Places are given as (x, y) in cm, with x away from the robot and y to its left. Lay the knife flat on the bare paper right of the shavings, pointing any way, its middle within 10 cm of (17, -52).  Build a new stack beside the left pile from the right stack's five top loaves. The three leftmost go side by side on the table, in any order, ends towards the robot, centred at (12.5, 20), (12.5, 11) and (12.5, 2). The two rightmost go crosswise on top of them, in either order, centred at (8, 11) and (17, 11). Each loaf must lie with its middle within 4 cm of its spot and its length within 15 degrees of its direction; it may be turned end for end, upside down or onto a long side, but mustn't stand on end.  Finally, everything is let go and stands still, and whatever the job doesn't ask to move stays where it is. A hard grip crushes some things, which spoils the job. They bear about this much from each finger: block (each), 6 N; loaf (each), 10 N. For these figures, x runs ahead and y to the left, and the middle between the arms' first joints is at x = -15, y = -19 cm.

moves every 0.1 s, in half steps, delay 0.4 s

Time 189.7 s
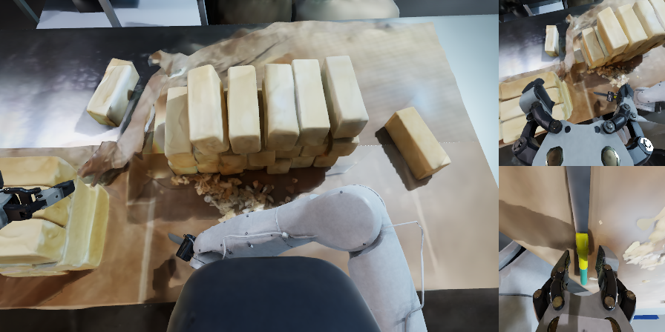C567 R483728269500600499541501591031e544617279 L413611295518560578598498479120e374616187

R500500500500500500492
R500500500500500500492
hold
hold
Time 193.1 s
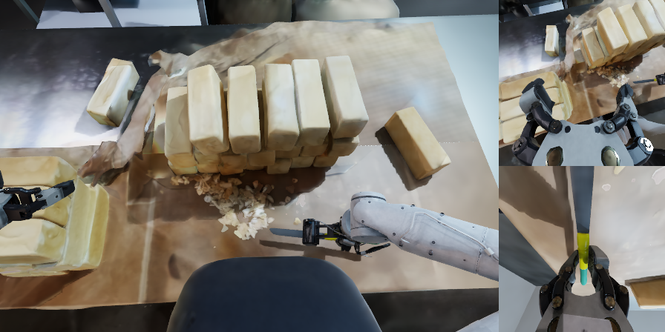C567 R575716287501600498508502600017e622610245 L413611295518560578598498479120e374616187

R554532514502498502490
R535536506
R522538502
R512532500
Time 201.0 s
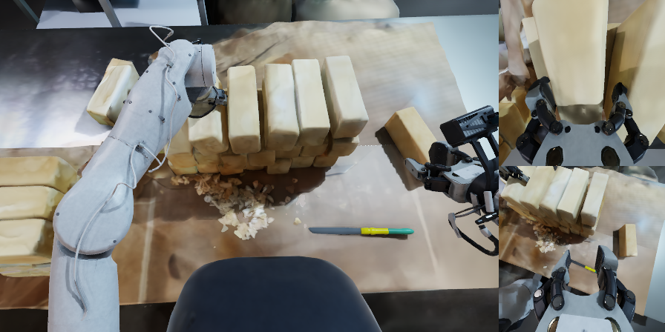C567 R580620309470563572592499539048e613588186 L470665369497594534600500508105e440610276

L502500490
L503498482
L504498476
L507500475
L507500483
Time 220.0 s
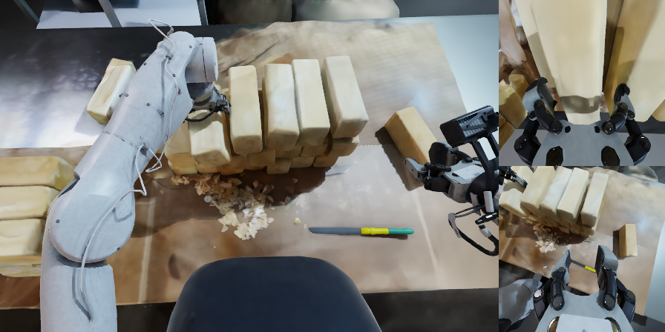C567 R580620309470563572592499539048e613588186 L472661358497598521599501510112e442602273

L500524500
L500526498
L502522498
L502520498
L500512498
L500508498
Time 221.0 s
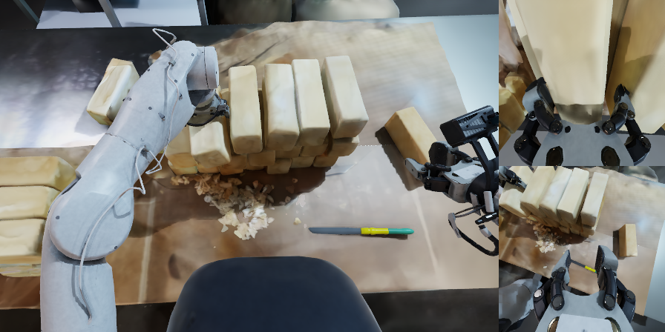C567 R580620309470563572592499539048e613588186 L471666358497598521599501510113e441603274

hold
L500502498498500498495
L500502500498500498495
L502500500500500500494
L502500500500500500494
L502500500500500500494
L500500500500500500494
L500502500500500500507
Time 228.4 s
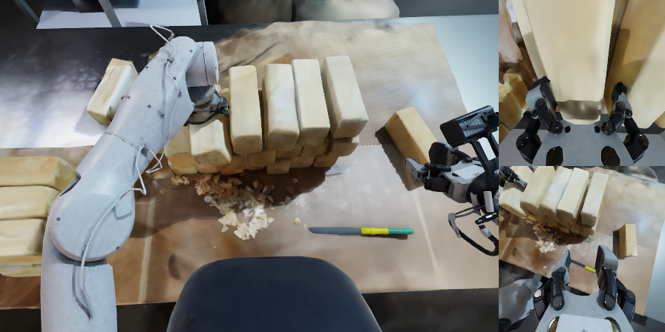C567 R580620309470563572592499539048e613588186 L472664358497598520599500513104e441603273

L500486500
L500490500
L500496502
hold
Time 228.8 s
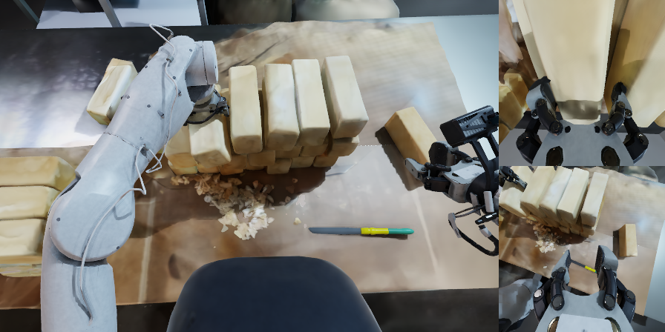C567 R580620309470563572592499539048e613588186 L471663358497598520599500513104e442603273

hold
hold
hold
hold
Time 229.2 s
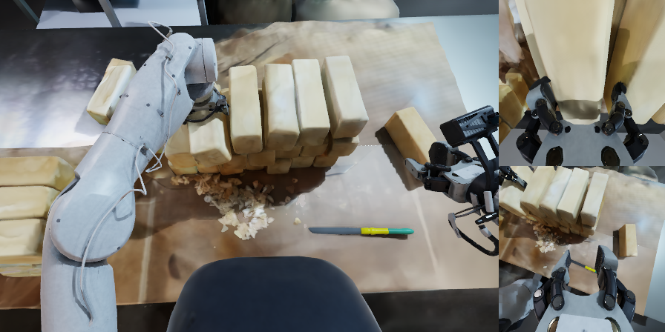C567 R580620309470563572592499539048e613588186 L471662358497598521599500513104e442602273

hold
hold
hold
hold
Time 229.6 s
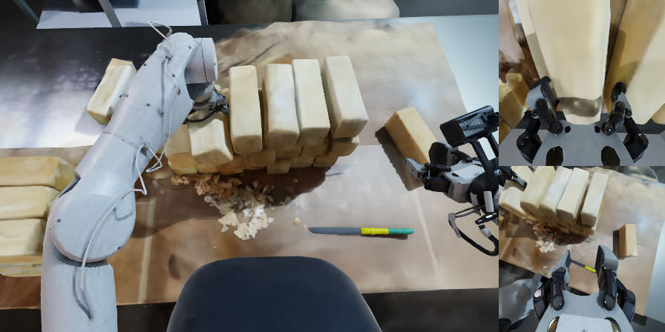C567 R580620309470563572592499539048e613588186 L471662358497598521599500513102e442602273

hold
hold
hold
hold
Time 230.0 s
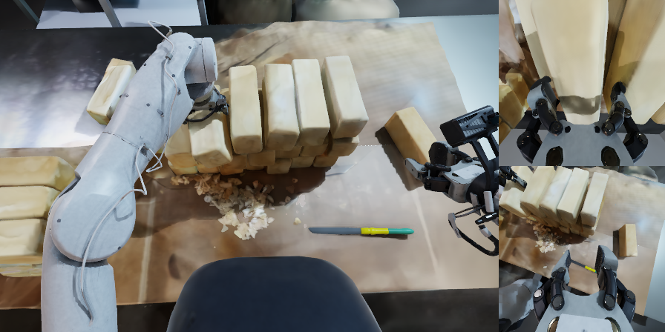C567 R580620309470563572592499539048e613588186 L471662358497598521599500513101e442602273

hold
hold
L500500498500500500514
L500500500500500500513
L500498500500498500508
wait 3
L502506500
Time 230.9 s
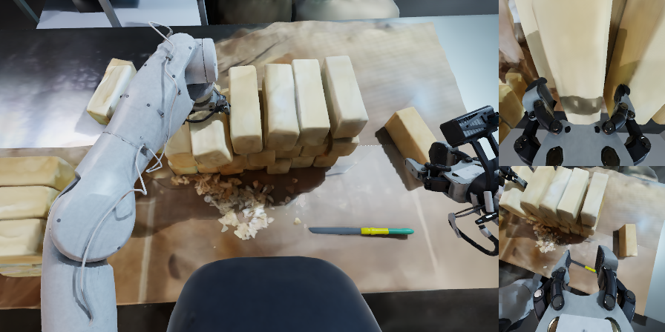C567 R580620309470563572592499539048e613588186 L471662358497598521599500514113e442602273

L502514500
L500520500
L500522498500502500500
L500520498
L498518498
L498512500
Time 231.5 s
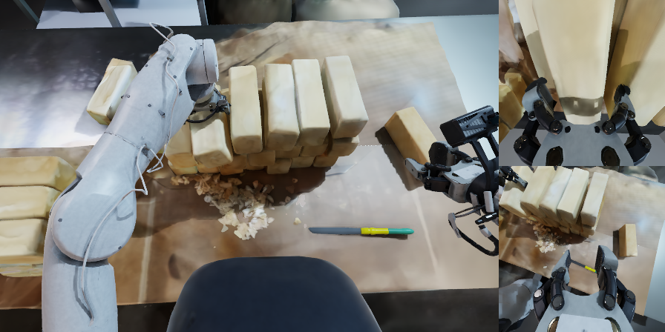C567 R580620309470563572592499539048e613588186 L472664358497598521599500514113e442603273

L498508500
L500504500
hold
hold
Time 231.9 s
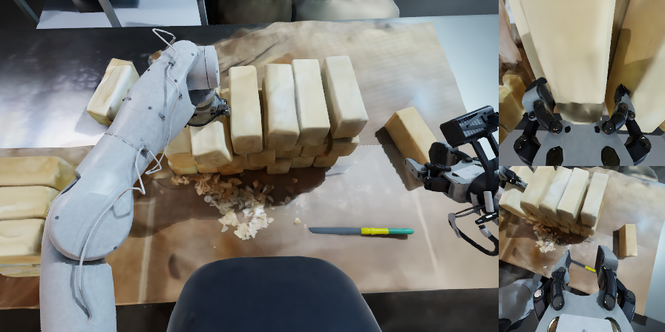C567 R580620309470563572592499539048e613588186 L472667358497598521599500513113e441603274

L500502500500500500495
L500502500500500500495
L500502500500500500494
L498502500500500500494
L498502500500500500494
L498502500500500500494
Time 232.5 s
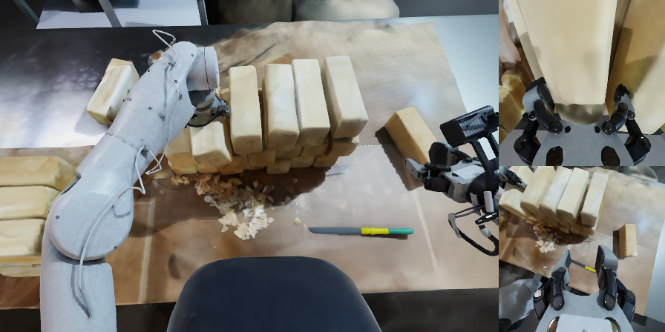C567 R580620309470563572592499539048e613588186 L472667358497598521599500513111e441603274

L500500500500500500494
L500500500500500500495
L498500500500500500507
hold
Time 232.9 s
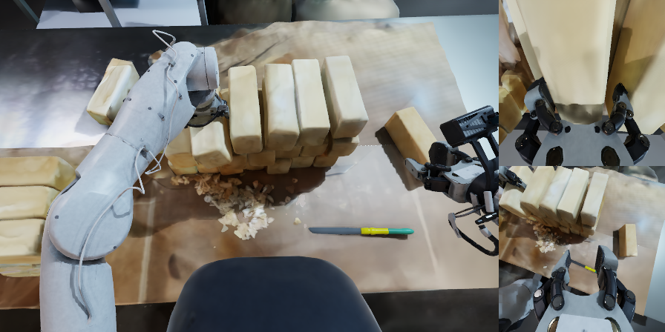C567 R580620309470563572592499539048e613588186 L472667358497598521599500513107e440603274

hold
hold
hold
hold
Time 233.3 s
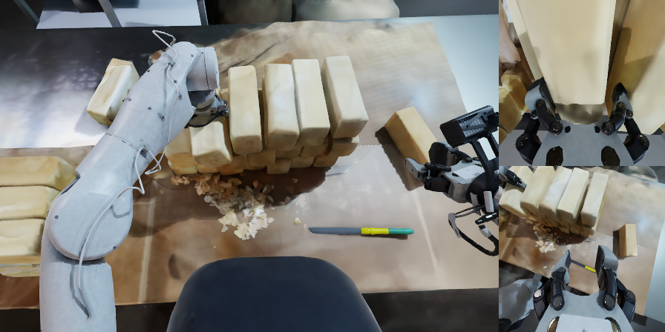C567 R580620309470563572592499539048e613588186 L472667358498598521599500513107e440603274

L498498500500502500500
L498498500500504500500
L498496500500506500500
L500498500
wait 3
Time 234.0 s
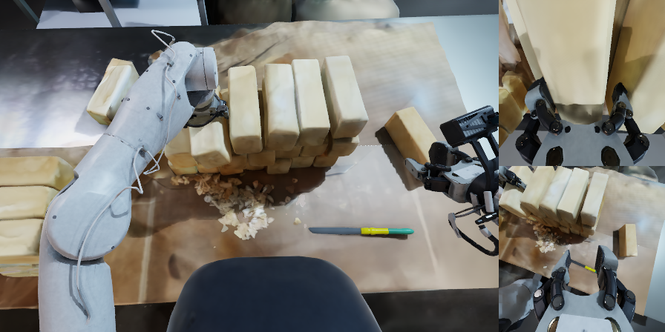C567 R580620309470563572592499539048e613588186 L471667358498598521599500511107e440603274

L500496500
L500494500
L500492500
L500490502
L502488502
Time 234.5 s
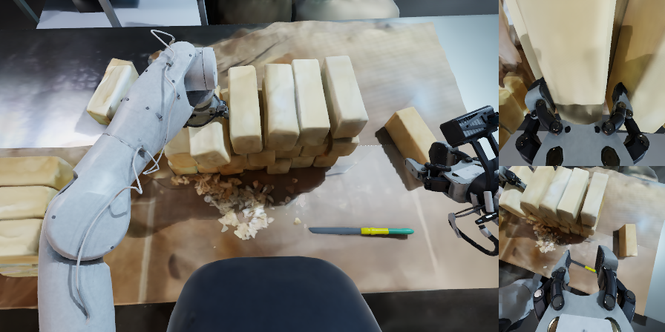C567 R580620309470563572592499539048e613588186 L471667358498598521600500510107e440603274

L502484502
L500486502
L499490504e511492498
L501492504e511492498
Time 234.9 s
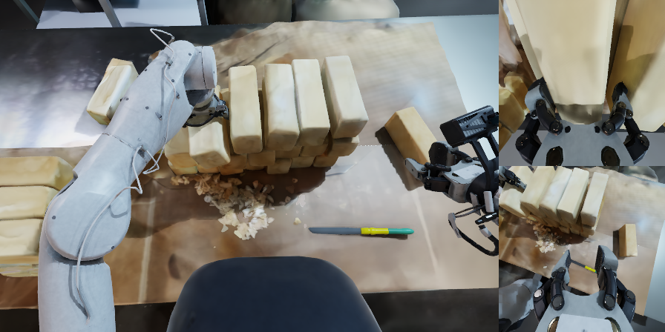C567 R580620309470563572592499539048e613588186 L471666358498598520600500510107e440603273

L499492506
L499492504
L502492502
L502494502
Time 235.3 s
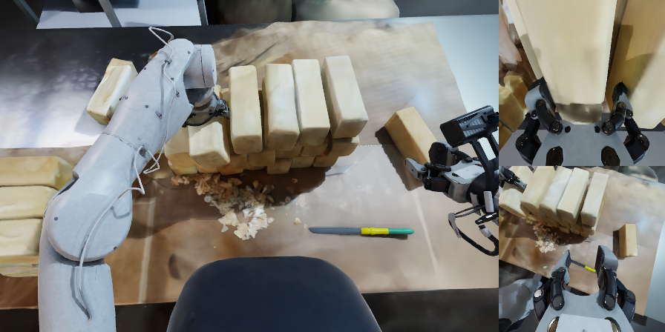C567 R580620309470563572592499539048e613588186 L471665357498598520600500509107e441602273

hold
hold
hold
hold
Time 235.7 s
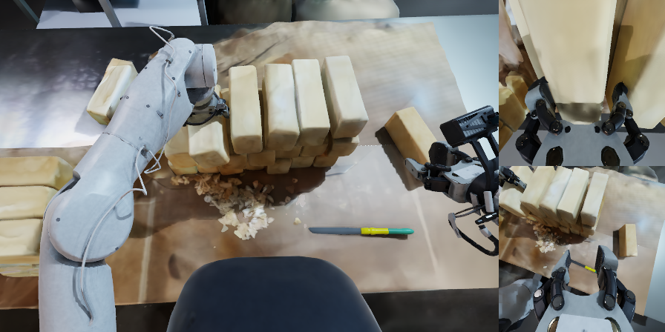C567 R580620309470563572592499539048e613588186 L471665358498598521600500509107e441602273

hold
hold
hold
L500502500500500502514
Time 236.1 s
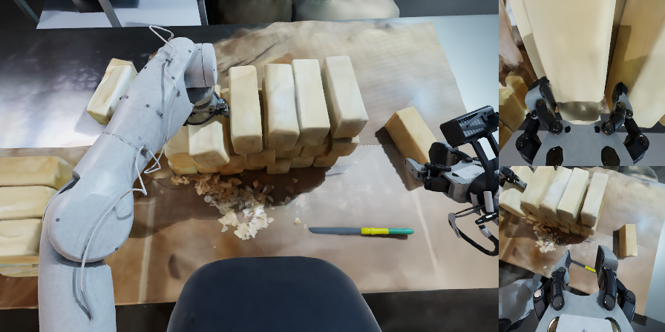C567 R580620309470563572592499539048e613588186 L471664358498598521600500510106e441602273

L500502500500500502508
L500508498
L500514498
L498518498
L498518498
L500512498
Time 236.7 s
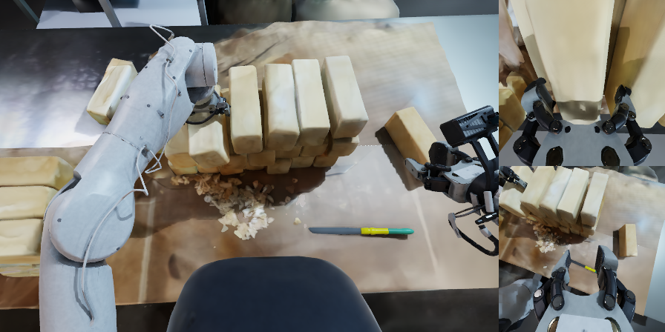C567 R580620309470563572592499539048e613588186 L471664358498598521600500510115e441602273

L500506498
L500504498
L500504498
L500504498
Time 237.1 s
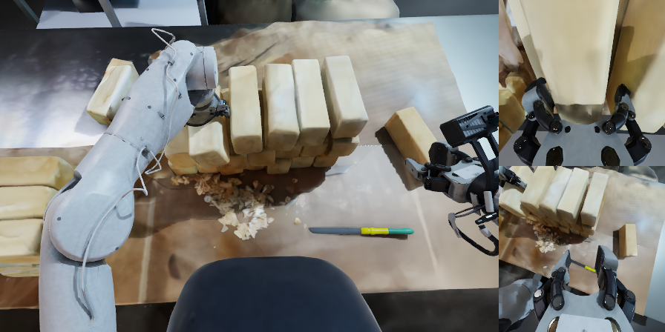C567 R580620309470563572592499539048e613588186 L471666358497598521600501510114e441602273

L500504498
hold
L500502500500500500486
L500500500500500500486
L500500500500500500490
L500502500500500500493
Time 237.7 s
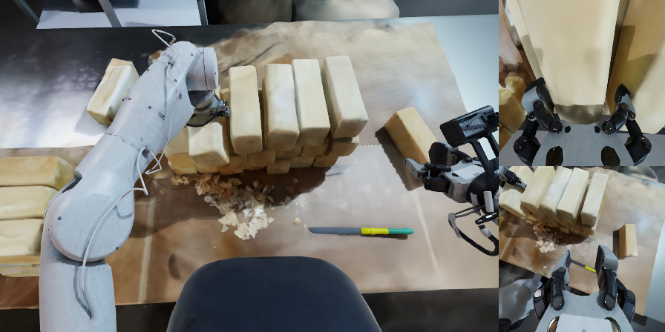C567 R580620309470563572592499539048e613588186 L471667358497598521600501510114e441602273

L500502500500500500494
L500500500500500500495
L500500500500500500505
hold
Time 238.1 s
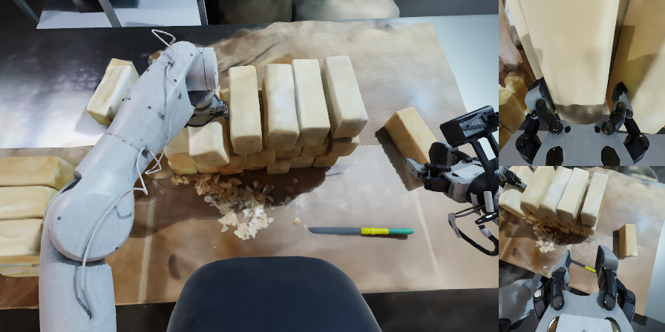C567 R580620309470563572592499539048e613588186 L471667358497598521600501510106e441602273

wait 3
L500498500
L500496500
L500494500
L500490500
L502486500
L502484500
L500486502
L499488504
L500488502
L500490502
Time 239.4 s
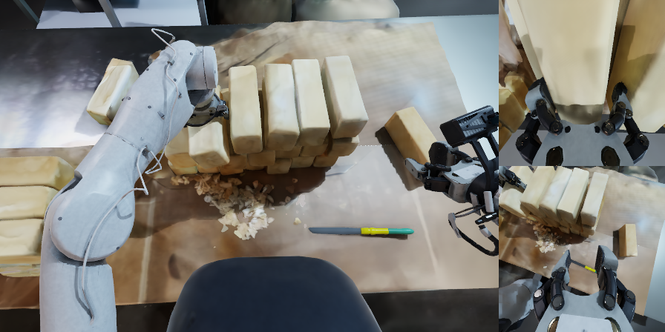C567 R580620309470563572592499539048e613588186 L471666357498598520600500510106e441602273

L500490502
L499490504
L498492502
L500496500
